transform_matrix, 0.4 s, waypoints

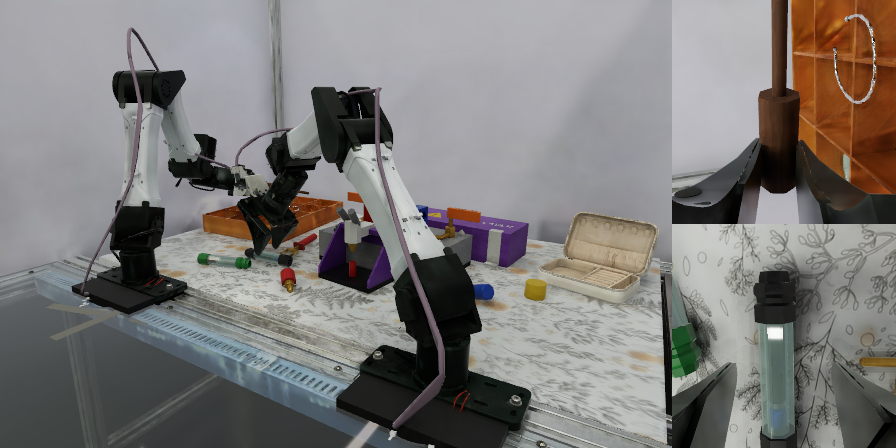R 255 209 39, -3 61 -79, 100 2 -2, 57. L 456 399 129, 81 -53 -24, -26 4 -96, 20. Camera -482 -471 350, 81 53 -26, 55 -84 -1
right matrix: -0.007 0.999 -0.031 0.255 0.790 0.024 0.612 0.209 0.613 -0.021 -0.790 0.039; gripper: 0.057
left matrix: -0.523 -0.260 0.811 0.456 -0.845 0.038 -0.533 0.399 0.108 -0.965 -0.240 0.129; gripper: 0.020

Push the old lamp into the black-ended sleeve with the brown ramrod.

right matrix: -0.002 1.000 -0.002 0.257 0.796 0.003 0.605 0.210 0.605 -0.001 -0.796 0.070
left matrix: -0.523 -0.260 0.812 0.456 -0.845 0.038 -0.533 0.399 0.108 -0.965 -0.239 0.128; gripper: 0.000
